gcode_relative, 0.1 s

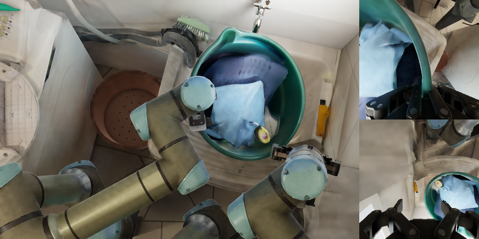R 293 -254 763, 31 -18 -93, 4 98 -18, 88. L 406 43 562, 19 8 -98, -37 93 1, 7. Camera 78 -9 1895, 19 5 -98, 25 -97 0

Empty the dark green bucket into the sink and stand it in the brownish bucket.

T1 G91 G1 X-3.4 Y0.3 Z3.7 A-0.3 B0.0 C-0.2 S87.6
T2 G91 G1 X1.2 Y2.2 Z5.4 A0.8 B0.6 C-0.4 S0.0
